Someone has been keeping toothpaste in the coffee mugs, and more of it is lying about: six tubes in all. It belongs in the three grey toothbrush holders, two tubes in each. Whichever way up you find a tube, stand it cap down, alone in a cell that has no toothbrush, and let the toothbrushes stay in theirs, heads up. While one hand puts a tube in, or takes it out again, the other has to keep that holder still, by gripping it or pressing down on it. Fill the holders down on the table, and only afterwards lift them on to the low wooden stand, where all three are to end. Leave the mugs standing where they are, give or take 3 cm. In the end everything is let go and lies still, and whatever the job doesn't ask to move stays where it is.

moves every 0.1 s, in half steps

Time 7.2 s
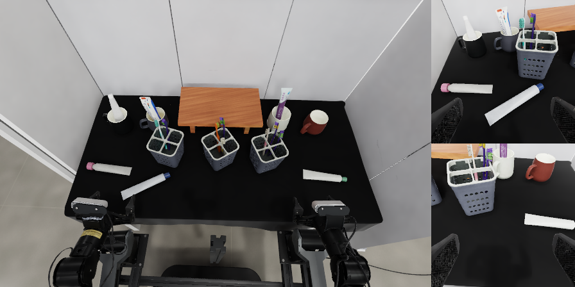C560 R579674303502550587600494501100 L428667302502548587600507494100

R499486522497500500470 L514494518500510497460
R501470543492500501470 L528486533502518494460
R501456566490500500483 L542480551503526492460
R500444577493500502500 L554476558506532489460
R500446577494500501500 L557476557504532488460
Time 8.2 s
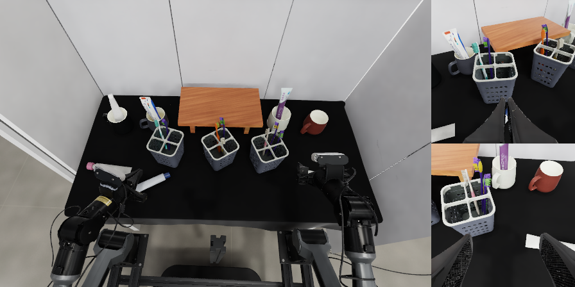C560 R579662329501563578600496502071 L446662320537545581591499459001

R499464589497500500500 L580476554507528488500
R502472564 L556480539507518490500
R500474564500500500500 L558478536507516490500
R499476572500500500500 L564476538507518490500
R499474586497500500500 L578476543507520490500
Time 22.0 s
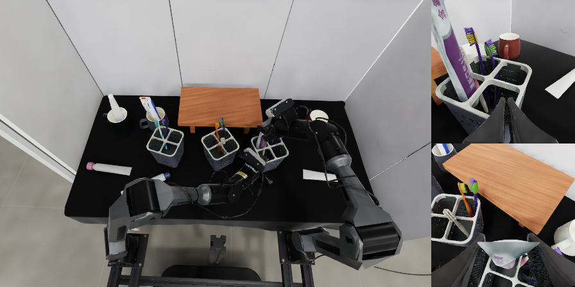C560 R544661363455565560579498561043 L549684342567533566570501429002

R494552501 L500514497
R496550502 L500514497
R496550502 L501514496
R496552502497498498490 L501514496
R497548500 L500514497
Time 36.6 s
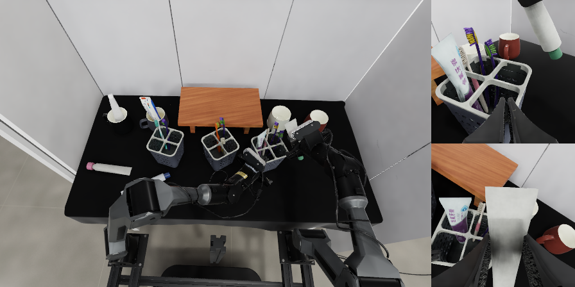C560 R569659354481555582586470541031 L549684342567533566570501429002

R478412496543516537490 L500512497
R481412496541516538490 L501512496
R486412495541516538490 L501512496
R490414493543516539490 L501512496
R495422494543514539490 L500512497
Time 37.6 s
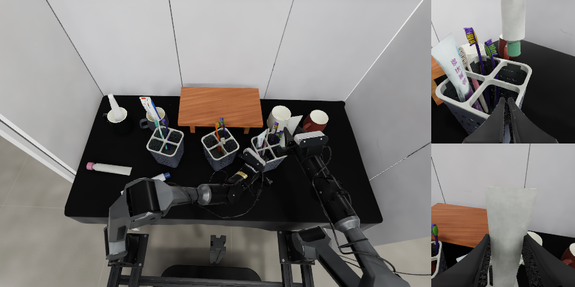C560 R564650354483515597598497518031 L549684342567533566570501429002

R503486500515506506490 L500512497
R503486500512504504490 L501512496
R504488498510502503490 L501512496
R503488500509502502490 L501512496
R501488498510502500490 L501512496
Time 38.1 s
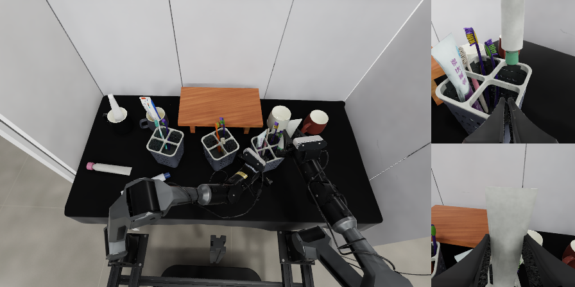C560 R564653354485513598599499515031 L549684342567533566570501429002

R500486500510502500490 L501512496
R502486501510502500490 L500512497
R502480501512502501490 L500512497
R503474500510500503490 L501512496
R501470498510500503490 L501512496
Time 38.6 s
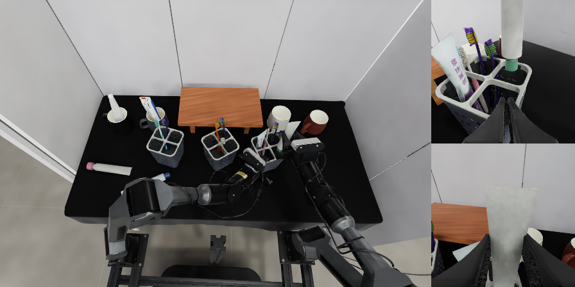C560 R564656354485513598599499515031 L549684342567533566570501429002

R500470500509500502490 L501512496
R503470500509500502490 L500512497
R503470500509500502490 L500512497
R502474501509500502490 L501512496
R502478501507500500490 L501512496
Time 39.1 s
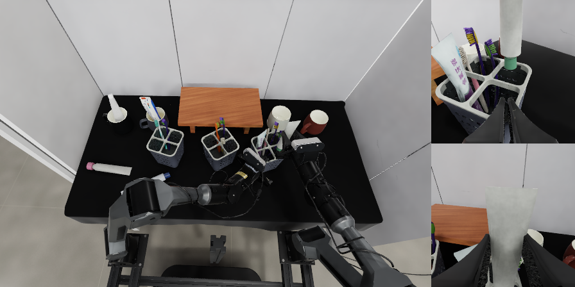C560 R564655354484512598599498516031 L549684342567533566570501429002

R502482501 L501512496
R502486501 L500512497
R502492501 L501512496
R500496500 L501512496
L501512496
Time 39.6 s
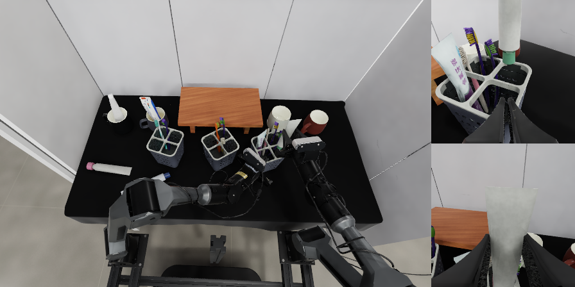C560 R564653354485510598599498516031 L549684342567533566570501429002

L501512496
L501512496
L501512496
L500512497
R500516497498500496490 L500512497
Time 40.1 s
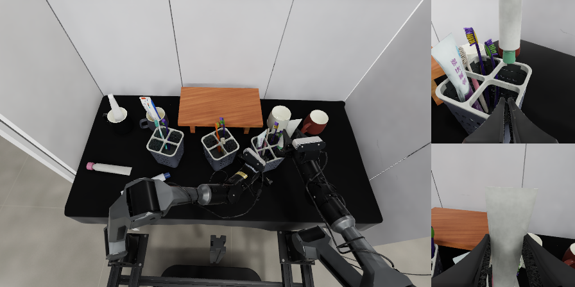C560 R564653354485509598599498515031 L549684342567533566570501429002

R498530496499500492490 L501512496
R499544494499500492490 L501512496
R499554494499500494490 L501512496
R500560497 L500512497
R498560499499498502490 L500512497
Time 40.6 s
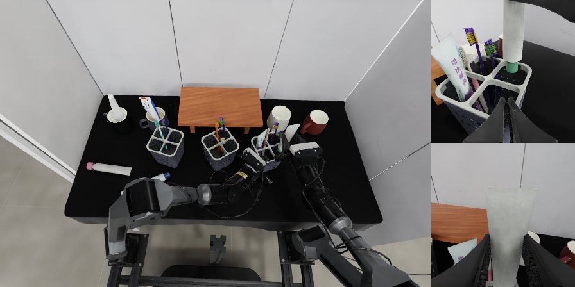C560 R564659353486507599599495514031 L549684342567533566570501429002

R498572499499498504490 L501512496
R500578497501498506490 L501512496
R501560496 L501512496
R499550494 L500512497
R500550497498498503490 L501512496
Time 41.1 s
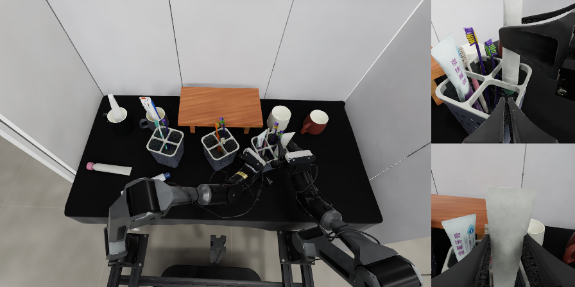C560 R564671354486507599599496515031 L549684342567533566570501429002

R500546497 L501512496
R499544494498498506490 L501512496
R499542494 L500512497
R499534494 L500512497
R499526494 L501512496
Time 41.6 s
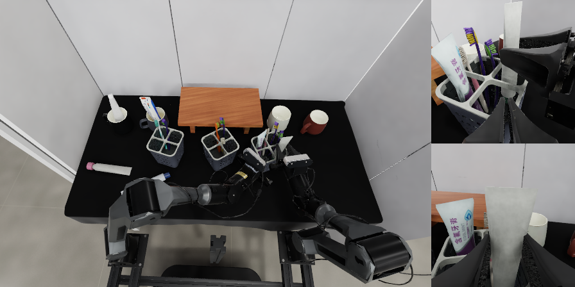C560 R564677354485506599599498515031 L549684342567533566570501429002

R499526494 L501512496
R499528494 L501512496
R498530493 L501512496
R499530492498500503490 L501512496
R499524492 L500512497
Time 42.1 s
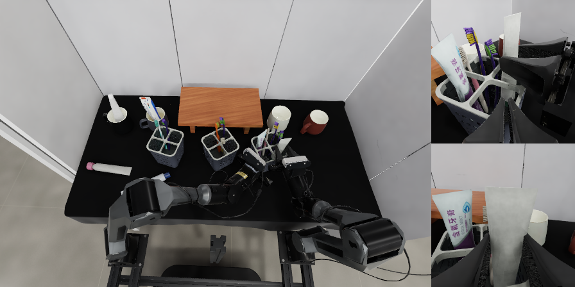C560 R564680354485505599599498515031 L549684342567533566570501429002

R500518493 L500512497
R500514493 L500512497
R500514493 L501512496
R500514493494498501490 L501512496
R500514493494500501490 L501512496
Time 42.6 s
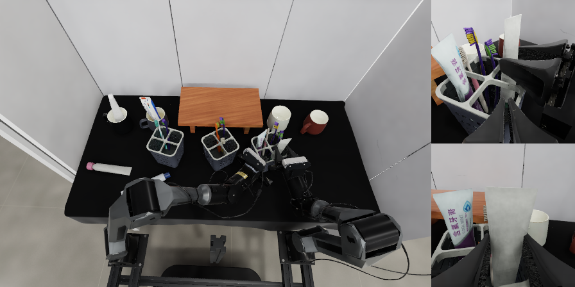C560 R564680354485505599599499515031 L549684342567533566570501429002

R500514493 L501512496
R501510496 L501512496
R501506498 L500512497
L500512497
L501512496
R500502500497500500508 L501512496
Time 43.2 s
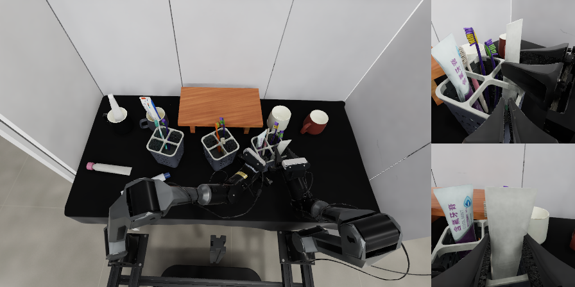C560 R564682353485506599599499515031 L549684342567533566570501429002

L501512496
R500502500500500500514 L501512496
R500494500 L501512496
R500494500503500500496 L501512496
R500498500502500501490 L500512497
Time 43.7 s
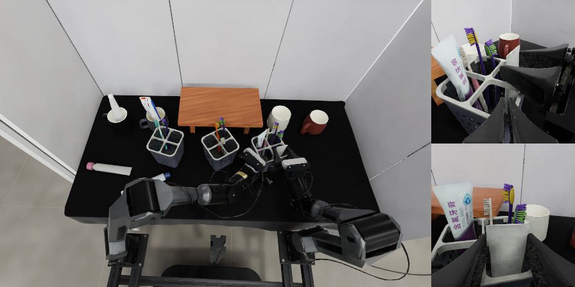C560 R564682353485507599599499515038 L549684342567533566570501429002

L500512497
R500498500 L500512497
R500498500500500500508 L501512496
R500500500500500500508 L501512496
R500500500500500500505 L501512496
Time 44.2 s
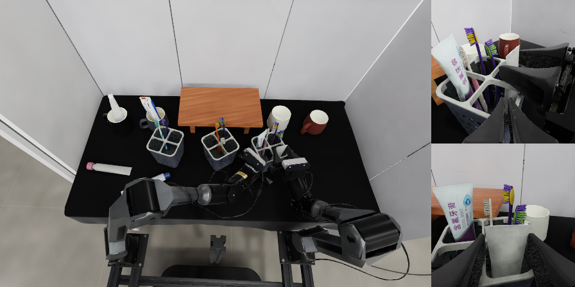C560 R564682353485507599599500515043 L549684342567533566570501429002

L501512496
L501512496
L501512496
L499486494
L499460494
R502498491498500499500 L481440486
R503494482496500499500 L467420478
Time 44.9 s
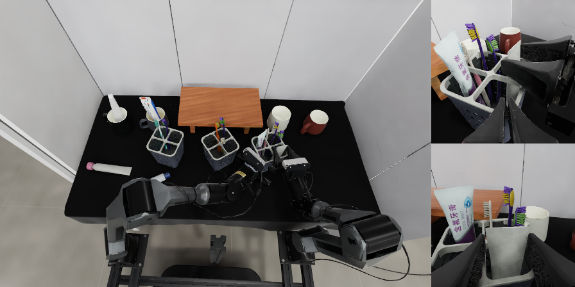C560 R564681353485506599599500515043 L547684341565539565570502429002

R504494478492500497500 L459406475502500491500
R505494469492500497500 L460390493505500484500
R509490462492500497500 L460382510505500479500
R511484456495500496500 L458378526505500476500
R508492466495500496500 L468400523504500481500
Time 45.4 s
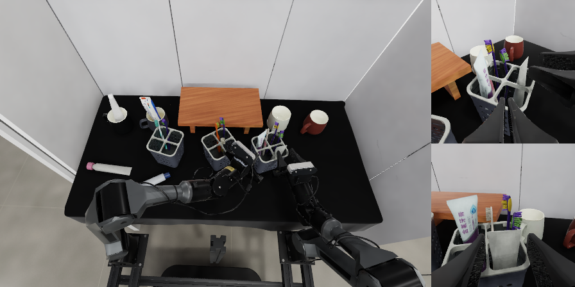C560 R566676346486507599599501514043 L538672341566537565571498429002

R494478461497492498500 L454396538504498478540
R482456450501486498500 L439388549502498474540
R455452464500478497463 L430394558499498474540
R432454484498474496463 L428406561498496476527
R420456501497472498477 L433422557498496479515
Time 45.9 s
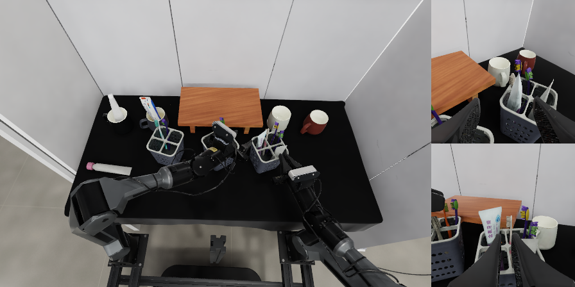C560 R558667339473505596596501527007 L525662353567534566573487432061

R445468504497482498500 L457436535502498484500
R441478509495484496500 L456442532501496486500
R430484510495482496500 L449442539498494489500
R415480514496480495500 L437442548495492486500
R439478512500486497500 L451440539500492487500
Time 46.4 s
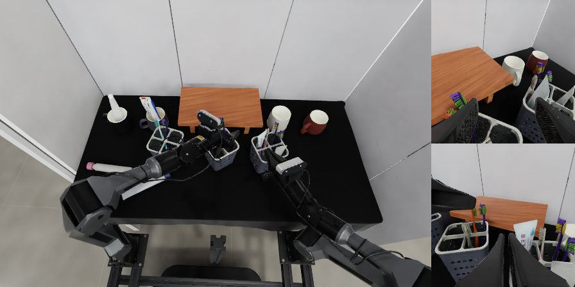C560 R544663341460508591592503540003 L514663362565538566575479438063

R437478511501488496500 L451438539500490487500
R428480509500488497500 L446434540497488488500
R414478509498486496500 L436434547496488489500
R440484508500492497500 L450434538497488490500
R436484505501492496500 L449436535499486494500
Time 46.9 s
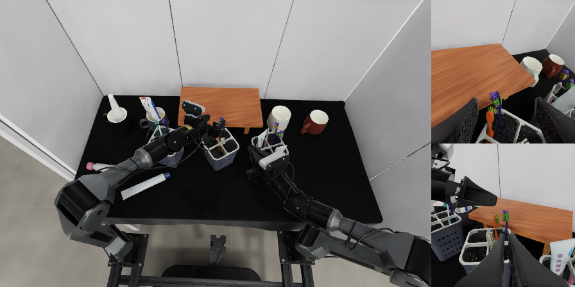C560 R530660342453510587588502547003 L503663371561543567580471447063

R427486501500492497500 L442438534498484496500
R413484500498490496500 L429438542495480496500
R436486500500494497500 L445436534501484496500
R435490497501494496500 L447436531501484496500
R428492494501496496500 L446436530500482497500
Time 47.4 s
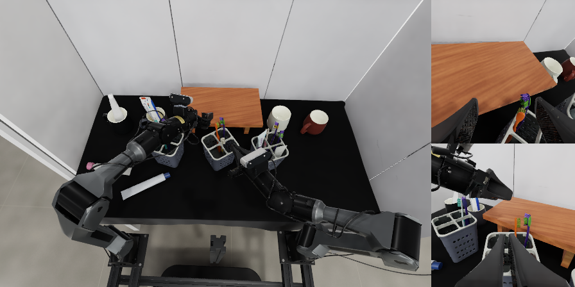C560 R516659341448514585585501552003 L491663377551552568586468460063

R414490491498494496500 L438438534498478499500
R436492495 L450440528501482498500
R436498492498496496500 L451444526503482500500
R427502488499496494500 L451450526500480500500
R414504486498496493500 L444452528499476502500
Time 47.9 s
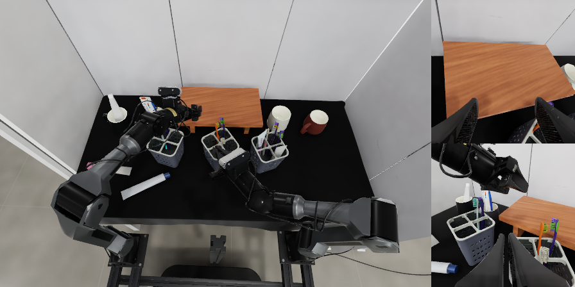C560 R501659339446517583584501555003 L480662382540560570591468475063

R436502490499498494500 L458452523502482501500
R439514492496500495500 L456452522503482502500
R433526493495502494500 L453452523503480502500
R422534492493502490500 L447454525500474503500
R442524494496500492500 L460452520503480502500
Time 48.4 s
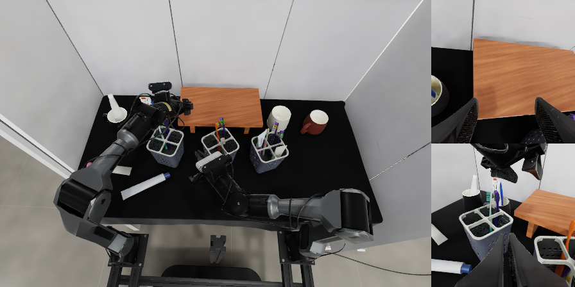C560 R487664337448523582584499554003 L470662385527567569595471492063

R444528501496502492500 L459454519503480502500
R441538506493504492500 L456454519503478502500
R430548508492506491500 L449454522502474504500
R449536505493504492500 L461454519506480502500
R443522513495504494500 L458456516505478504500
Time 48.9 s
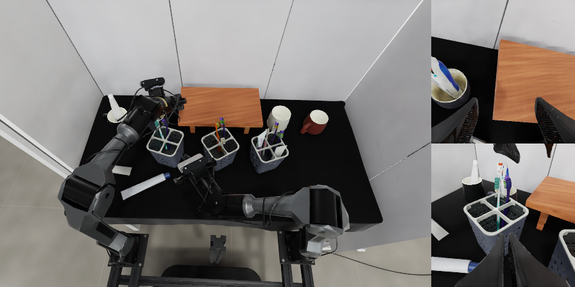C560 R476673339452530582586498551003 L462663387513573568596475508063

R433514520494504495500 L451458519504474505500
R432510522495504496500 L451458519504474505500
R446516532 L441460519502468507500
R458520543 L433464520503462510500
R474514535 L425468521502456511500
